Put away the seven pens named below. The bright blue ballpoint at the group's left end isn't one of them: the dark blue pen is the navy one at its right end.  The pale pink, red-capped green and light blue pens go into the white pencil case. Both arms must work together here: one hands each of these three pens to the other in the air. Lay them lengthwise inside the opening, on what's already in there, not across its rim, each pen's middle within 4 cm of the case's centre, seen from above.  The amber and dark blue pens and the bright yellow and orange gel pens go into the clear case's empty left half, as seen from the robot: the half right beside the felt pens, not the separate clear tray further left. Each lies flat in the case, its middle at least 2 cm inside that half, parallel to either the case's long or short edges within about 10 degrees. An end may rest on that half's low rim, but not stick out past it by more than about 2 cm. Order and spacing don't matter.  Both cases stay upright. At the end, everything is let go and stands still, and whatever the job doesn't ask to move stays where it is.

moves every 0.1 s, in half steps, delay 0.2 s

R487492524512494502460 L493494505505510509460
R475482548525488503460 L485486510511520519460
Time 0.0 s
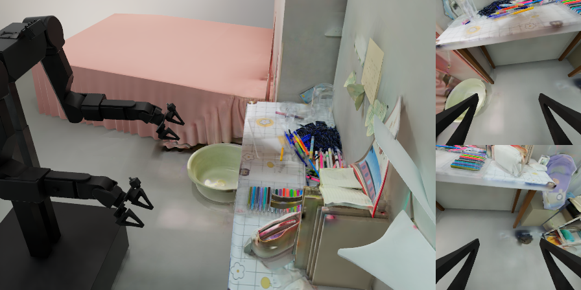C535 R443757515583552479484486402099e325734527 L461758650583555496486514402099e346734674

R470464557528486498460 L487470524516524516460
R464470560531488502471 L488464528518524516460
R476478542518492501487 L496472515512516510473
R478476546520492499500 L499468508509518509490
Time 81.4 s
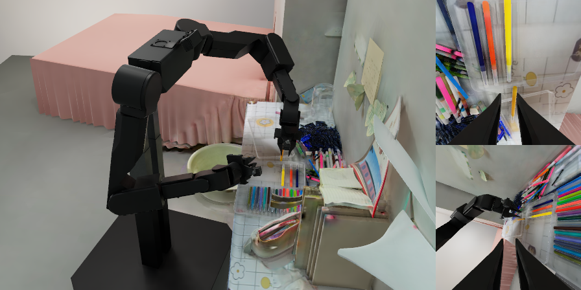C535 R533727556567513573520591465019e425731506 L568754603498600496402499519024e555661667

L506478572506504498500
L505482551
L502500535
L496514525499502498500
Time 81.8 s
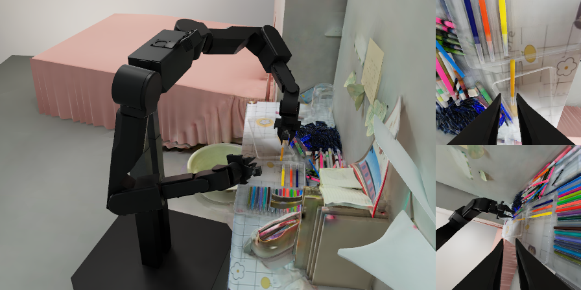C535 R533727556567513573520591465019e425731506 L570750616499600499402499522024e552657675

L493524522
L489530523
L492522520
L499516515
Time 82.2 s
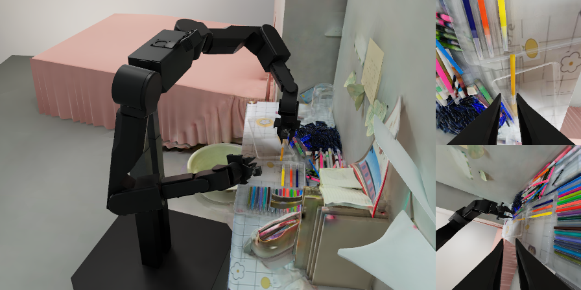C535 R533727556567513573520591465019e425731506 L569753618501600498403501524024e551657677

L501516510
L498520511
L494520513
L496514508
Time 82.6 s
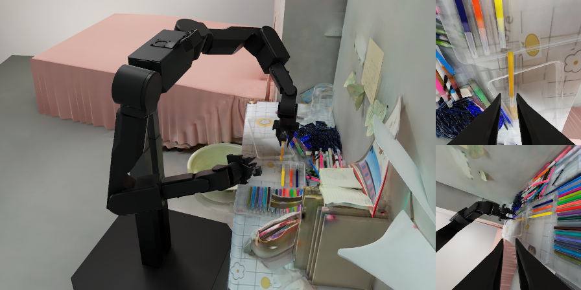C535 R533727556567513573520591465019e425731506 L569756620500600499403501523024e551658677

L496514506
L496516501
L494516502
L496510501
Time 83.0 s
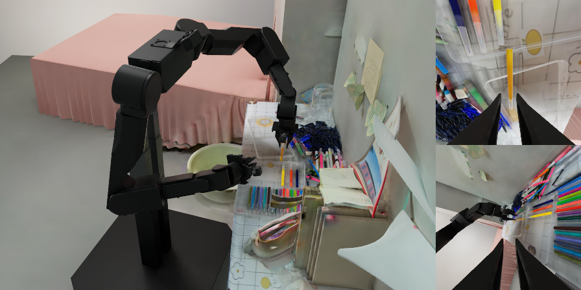C535 R533727556567513573520591465019e425731506 L569758621500600499403501523024e550660677

L499504503
L499504503
L498504501
L498504501
L496502501
L496502501
L496502501
L496502501
L496502501
L496502501
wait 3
L498508501500498500500
L498512501501496502500
L497512499501496502500
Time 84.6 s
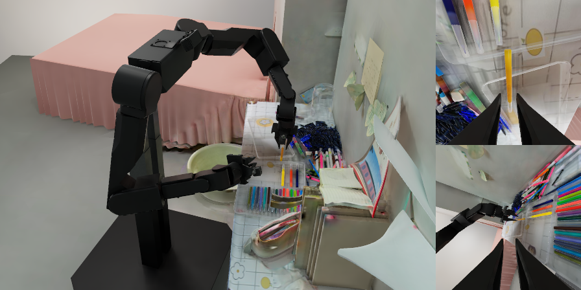C535 R533727556567513573520591465019e425731506 L568760621500600499403500522024e551661676

L503512497
L501514496500498500500
L501512496
L501512496
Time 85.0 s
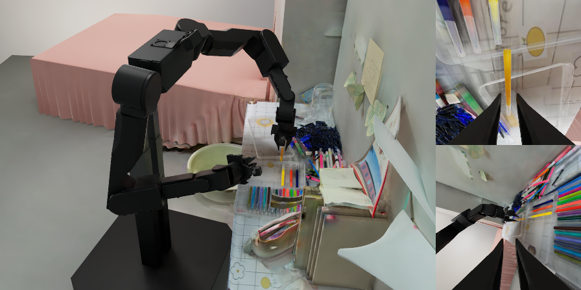C535 R533727556567513573520591465019e425731506 L568762621500600500402500521024e551662676

L503514497
L502516499
L500518500
L502512499
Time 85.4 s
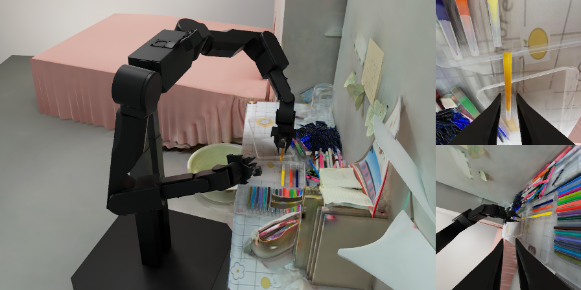C535 R533727556567513573520591465019e425731506 L567764620500600499402500520024e551663675

L502506499
L504502499500500500475
L504502499500500500475
L504500499500500500489
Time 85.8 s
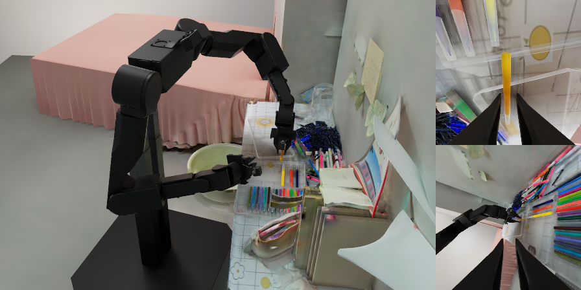C535 R533727556567513573520591465019e425731506 L567766621500600500402500520024e551664674

L503500497500500500493
L503500497500498500493
L504500499500498500493
L503500497
L503500497
L503500497
L503500497
L504502499
L503500497
L504500499
hold
L504500499
hold
L504500499
L512492498
L522482497
L522468497
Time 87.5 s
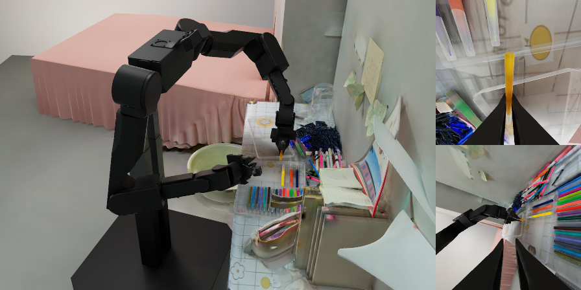C535 R533727556567513573520591465019e425731506 L567766621500600500402500520008e551664674

L517454494
L506442494
L495432491
L490444472499498496493
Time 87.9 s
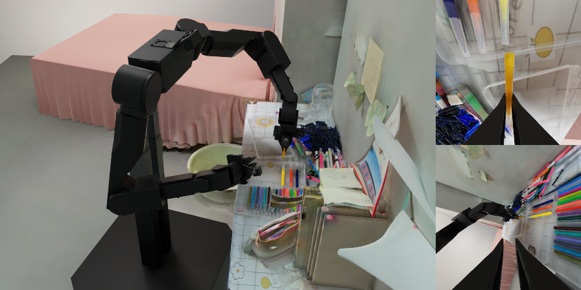C535 R533727556567513573520591465019e425731506 L569762620499600501402499519008e552662674

L484462448
L478478448497502499493
L477484432497504499493
L477486426500502500493
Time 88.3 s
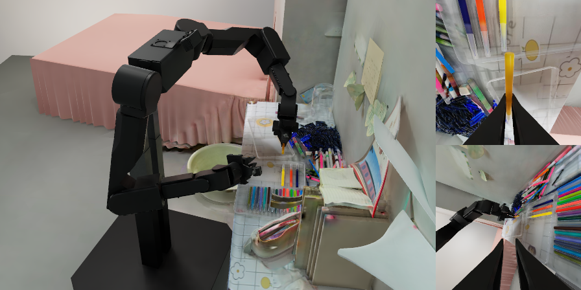C535 R533727556567513573520591465019e425731506 L568754617500600504401499516008e552659675

L471488417500504500493
L472488417498502501493
L469490422498500501493
L471494434
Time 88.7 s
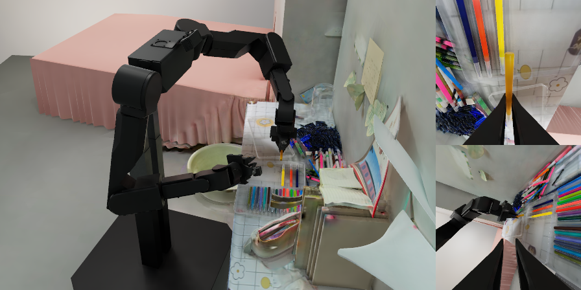C535 R534727556567513573520591465019e425731506 L564752603501600506401500516008e556662665

L469500439499504503493
L476506449501502502493
L483506462
L490514478
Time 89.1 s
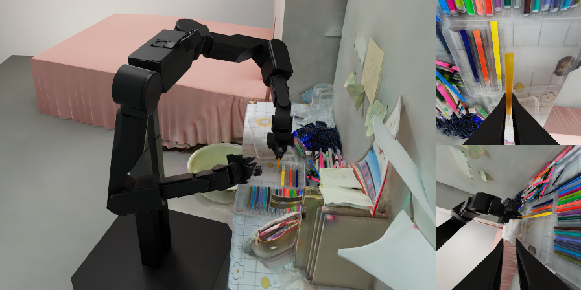C535 R534727556567513573520591465019e425731506 L560752592502600507401501515008e558665657

L500520494
L501524496e503506484
L499514496e504498486
L500510500
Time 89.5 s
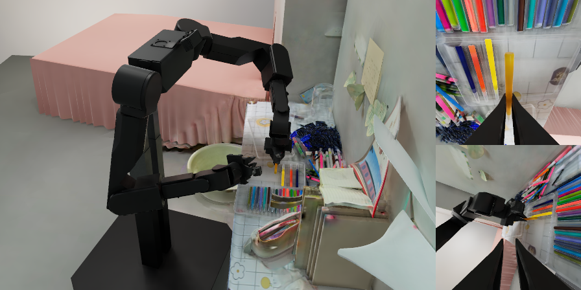C535 R533727556567513573520591465019e425731506 L557755587500600506401499516008e559668652

L508508497
L506510498
L504514499
L503516501
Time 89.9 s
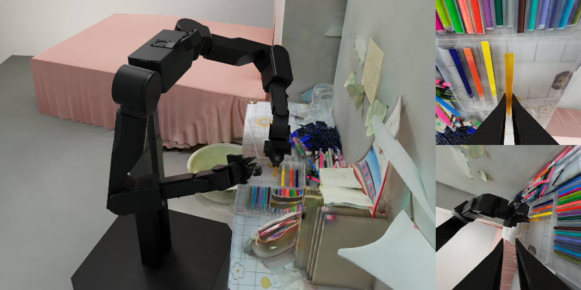C535 R533727556567513573520591465019e425731506 L557758586500600506401499516008e559669650

L499514503
L497508503
hold
hold
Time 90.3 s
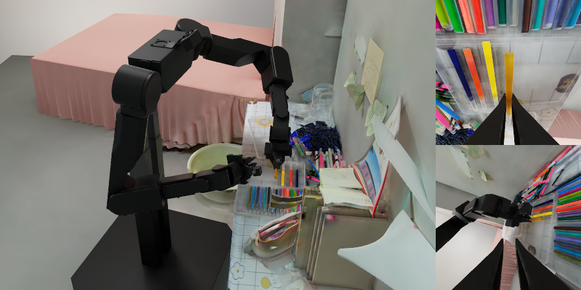C535 R533727556567513573520591465019e425731506 L558760586500600506401500515008e559670649

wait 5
L499510496
L498518494
L498518494
L500516500
L504514501
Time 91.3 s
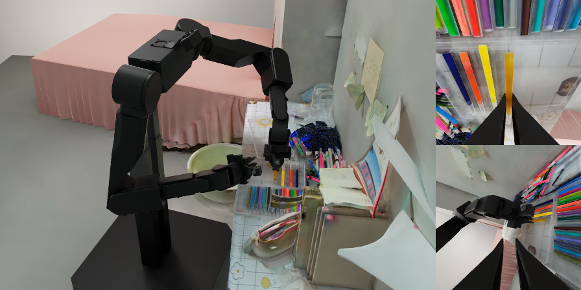C535 R533727556567513573520591465019e425731506 L557762585500600506401499516008e559671648

L503514503
L503514501
L503514501
L503514501
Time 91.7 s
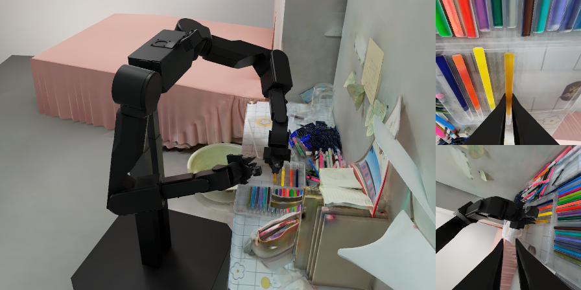C535 R533727556567513573520591465019e425731506 L557764585501600506401500516008e559672647

L503508501502498499514
L503504501502498499512
L502500499500500500509
hold
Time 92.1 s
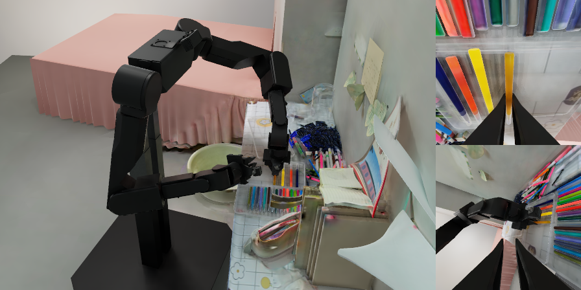C535 R533727556567513573520591465019e425731506 L557767585501600506401500516013e559673646

L505500502
L503500503
L503500503
L503500503
L503500503
L503500503
L503500503
L503500503
L503500503
L503500503
L503500503
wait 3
L509488497
L516478492
L516460492
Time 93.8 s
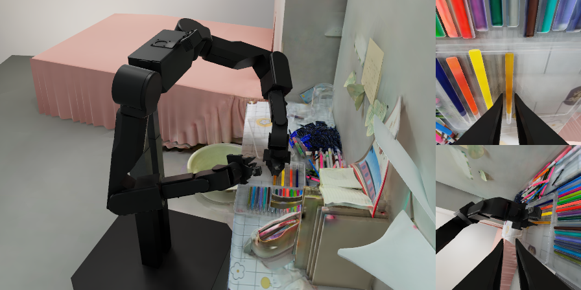C535 R533727556567513573520591465019e425731506 L557767585501600506401500516018e559673646

L514446493
L514438504496496499500
L520438527496494499500
L537456553495488498500
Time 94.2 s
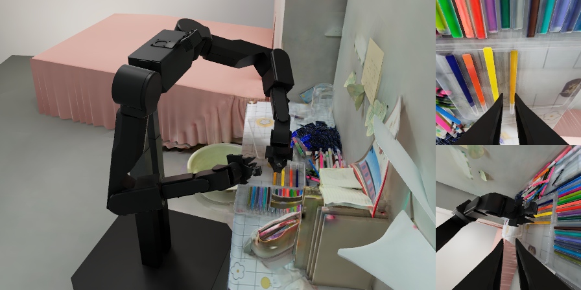C535 R533727556567513573520591465019e425731506 L559762585501600508401499516018e560671646

L543474557496486499500
L542484562496486501500
L534488537497490499500
L542484541497488497500
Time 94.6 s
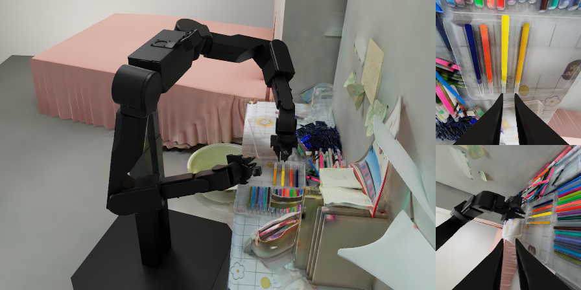C535 R533727556567513573520591465019e425731506 L564755594500600506400499510018e559664656

L543484546495488498500
L557482567497482497500
L547486549497484499500
L543486544497486499500
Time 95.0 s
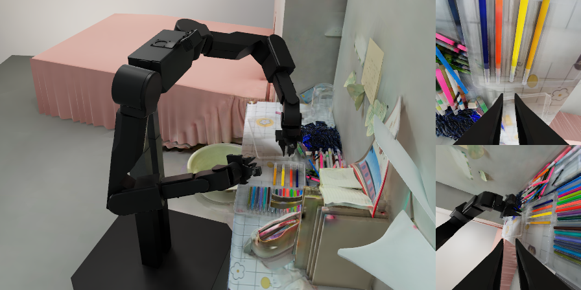C535 R533727556567513573520591465019e425731506 L570754602499600504400499504018e557662663

L543484546495488498500
L556482565497482497500
L545484552499484496500
L543486546497486497500
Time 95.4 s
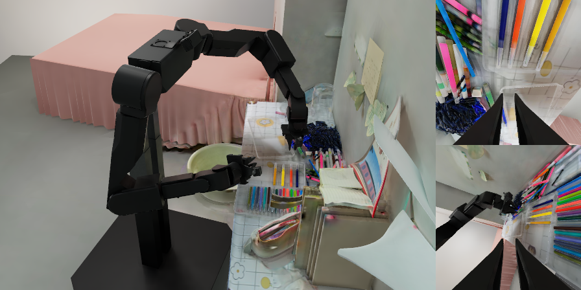C535 R533727556567513573520591465019e425731506 L576753610499600503400499498018e555660668

L543484546495488498500
L550482553497486497500
L538494544499488496500
L526510527497490497500
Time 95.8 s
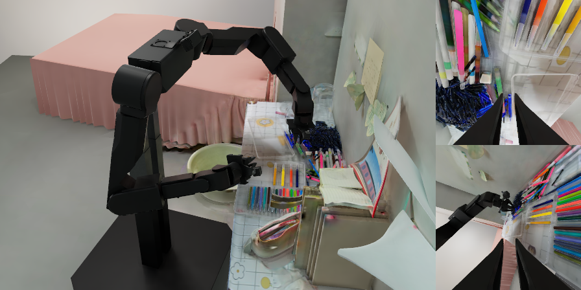C535 R533727556567513573520591465019e425731506 L584752621499600502401499489018e553657673

L511522513
L501528510
L494520502
L496514501
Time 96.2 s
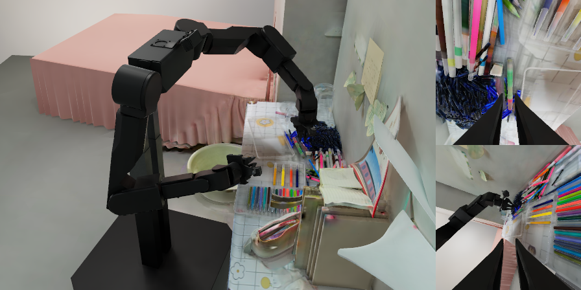C535 R533727556567513573520591465019e425731506 L588754626500600500401500484018e552657674

L499516496
L497520497
L496518493
L496514489
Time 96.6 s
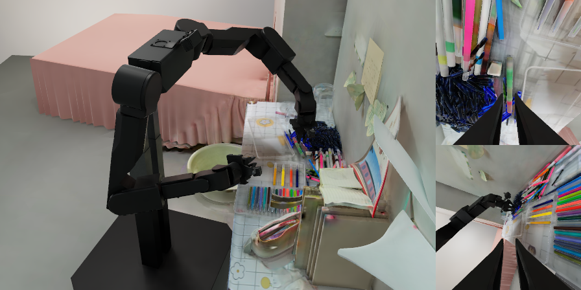C535 R533727556567513573520591465019e425731506 L588757628500600500401500483018e552659674

L496514489
L495518491
L495516491
L496510493
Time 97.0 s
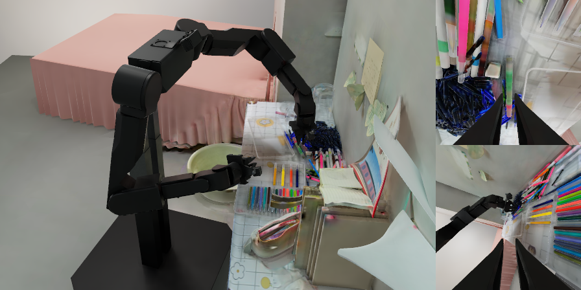C535 R533727556567513573520591465019e425731506 L588759627500600500401500483018e552660674

L497506492
L497504491
L497504491
L497504491
L497504491
L497504491
L497504491
L497504491
L497504492
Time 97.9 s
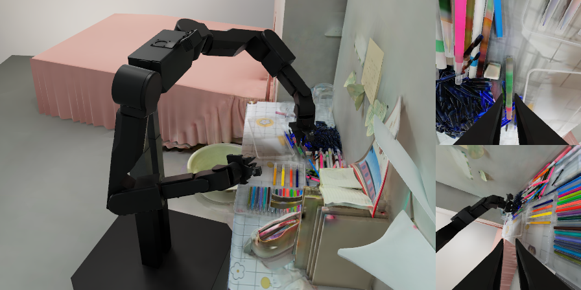C535 R533727556567513573520591465019e425731506 L587761628500600500401500483018e552661673

L497502497
hold
hold
L499506498
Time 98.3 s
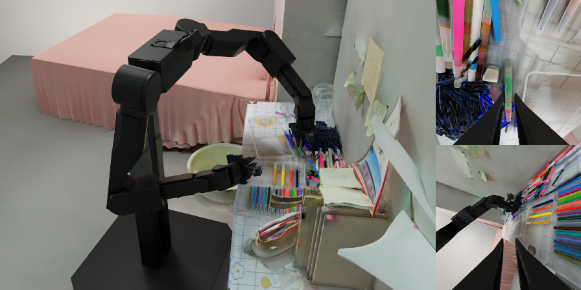C535 R533727556567513573520591465019e425731506 L587761626500600499401500484018e553661672

L499512498
L500512500503498501500
L500512500
L502512499
L499514498
L500514500
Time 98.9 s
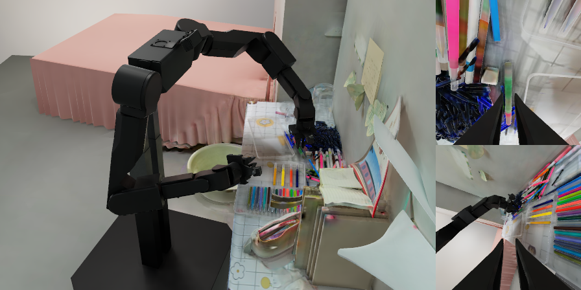C535 R533727556567513573520591465019e425731506 L587763626500600500401500483018e553663671

L502514499
L502514499
L500510500
hold
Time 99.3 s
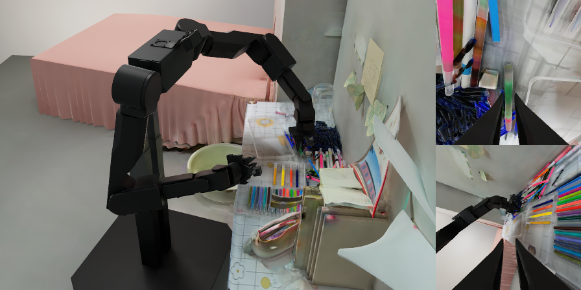C535 R533727556567513573520591465019e425731506 L587766626500600500402500483018e553664670

L502500499500500500482
L502500499500500500482
L502500499499500498490
L502500499499500498490
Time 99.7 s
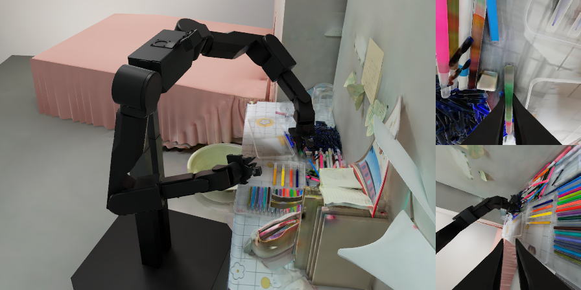C535 R533727556567513573520591465019e425731506 L587767626500600500402500483011e553665670

L499500498498500501490
L500500500500500500490
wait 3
L508490499
L517480500
L519464500
L520448495
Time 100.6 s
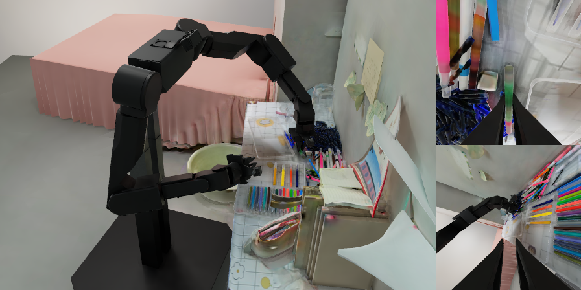C535 R533727556567513573520591465019e425731506 L587767627500600501401500483011e553664670

L511428494
L501418496
L504438505495496498490
L498446482487488500490
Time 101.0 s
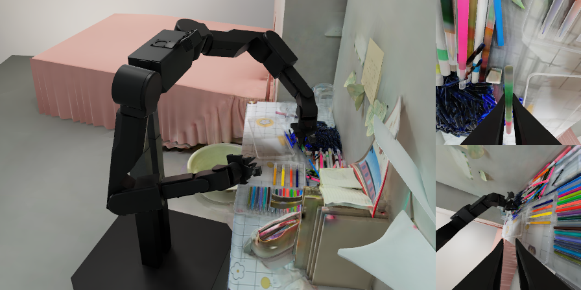C535 R533727556567513573520591465019e425731506 L589760625499600503401499484011e554661670

L481448458480482505490
L489456468485490501490
L488464464484486501490
L483468451478474503490
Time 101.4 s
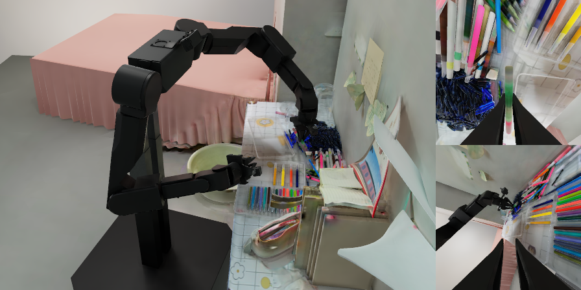C535 R533727556567513573520591465019e425731506 L586751621497600496403496477011e552657674

L483476463484486503490
L474482462483486506490
L475482452477474506490
L477482464482486504490
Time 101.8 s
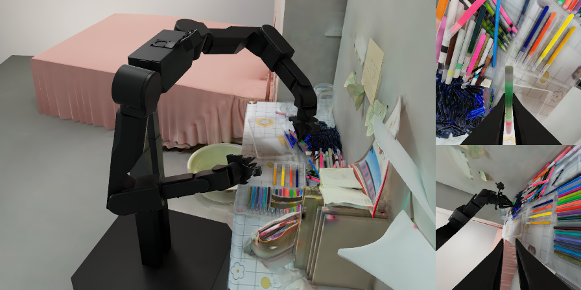C535 R533727556567513573520591465019e425731506 L584745611496599484407490464011e551657676

L475480464485486505490
L477476453479474505490
L479480463482486504490
R512512517502508495516 L474482462483488506490
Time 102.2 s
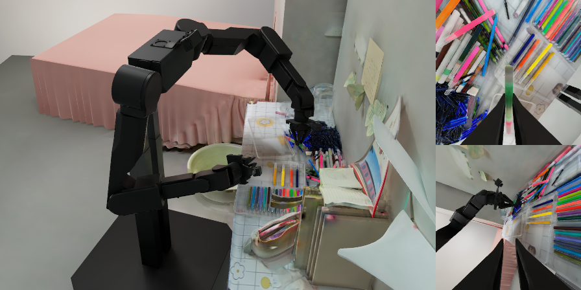C535 R533727556567513573520591465019e425732507 L580743602496596471414482452011e551659677

R524524534503516490516 L478478448479476507490
R514530535506510498509 L476478460484488503490
R515538543506512498500 L472478457482488504490
R529540541503522490500 L473476441477478506490
